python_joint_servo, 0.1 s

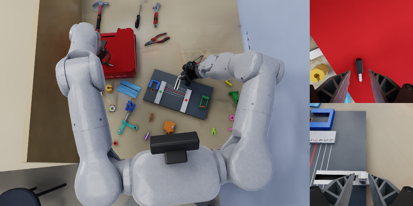R joints 10 -69 -79 -76 104 -17 23, 478 -143 36, 24 52 -82, 91 -42 0, 20. L joints -20 -85 97 -57 109 30 39, 560 251 140, 12 -6 -99, 88 -45 14, 28. Camera 22 50 1057, 30 -3 -95, -10 -99 0
right.servo_j([0.178, -1.207, -1.384, -1.333, 1.811, -0.291, 0.406])
right.gripper.move(0.020)
left.servo_j([-0.349, -1.485, 1.694, -0.989, 1.898, 0.523, 0.683])
left.gripper.move(0.028)

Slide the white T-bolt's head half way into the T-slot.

right.servo_j([0.191, -1.210, -1.391, -1.373, 1.804, -0.294, 0.380])
right.gripper.move(0.019)
